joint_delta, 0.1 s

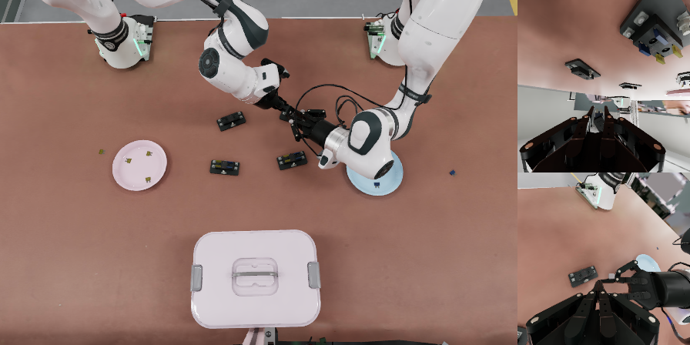R joints 31 30 31 -115 48 165 -128, 321 101 129, -12 60 -79, 68 63 37, 3. L joints -19 35 -8 -113 -57 101 -34, 332 114 111, -68 -63 -38, 69 -73 -3, 23. Camera 869 28 1034, -35 -3 -94, -1 100 -2

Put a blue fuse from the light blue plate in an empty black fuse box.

R499498501499500499500497 L497500502501499499500505
